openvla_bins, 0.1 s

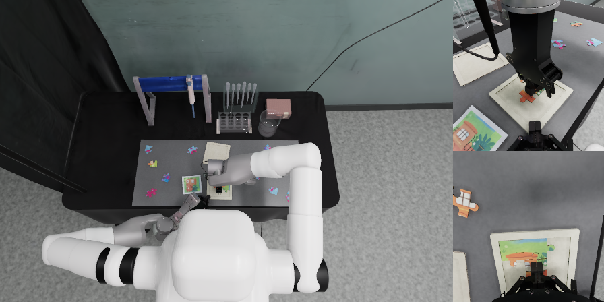R -29 155 1199, 0 38 92, -4 92 -38, 0. L -82 203 1178, 63 -39 67, 69 67 -27, 0. Camera 1186, 1 -38 -93

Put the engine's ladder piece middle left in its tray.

133 120 124 130 141 157 0 128 128 128 128 128 128 0
